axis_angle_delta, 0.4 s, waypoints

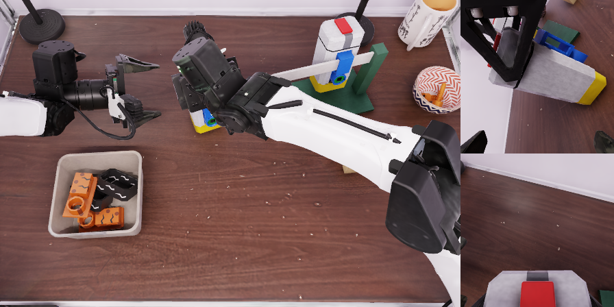R 444 55 142, 75 27 -61, 36 -93 2, 74. L 434 154 104, 27 -93 -26, -60 5 -80, 93. Camera 3 0 723, 43 0 -90, 0 -100 0

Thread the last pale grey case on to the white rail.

right position: 2.0 -0.6 3.9; rotation: 0.30 -0.81 -0.49 8.4; gripper: 3.3
left position: -0.1 0.0 -0.2; rotation: 0.09 0.89 0.44 0.6; gripper: 9.4
